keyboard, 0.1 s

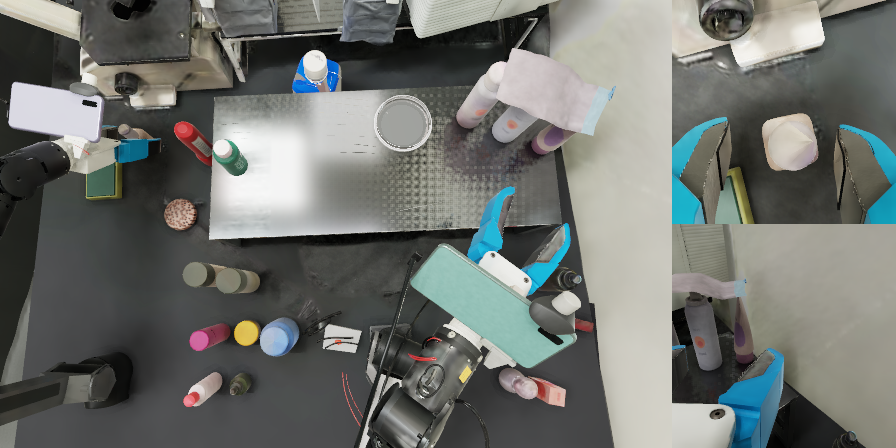R 262 558 99, 60 26 76, 78 0 -62, 74. L -419 807 300, 11 84 52, 98 0 -22, 82. Camera 855, -1 99 15, 100 1 0

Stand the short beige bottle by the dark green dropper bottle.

L> x8
